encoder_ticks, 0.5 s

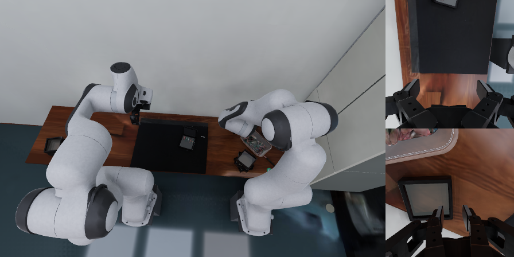R joints 3 12 15 -152 36 177 81, 450 -197 64, 21 15 -97, -58 82 0, 29. L joints 0 -41 -1 -154 1 113 44, 330 309 311, 1 2 -100, -100 0 -1, 85. Camera -178 17 1156, 47 3 -88, 7 -100 1
2080,2180,2219,315,2458,4064,2972,29,2046,1579,2041,294,2057,3337,2550,85

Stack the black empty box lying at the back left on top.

2030,2260,2272,342,2487,4123,2929,29,2046,1579,2041,294,2057,3337,2550,85
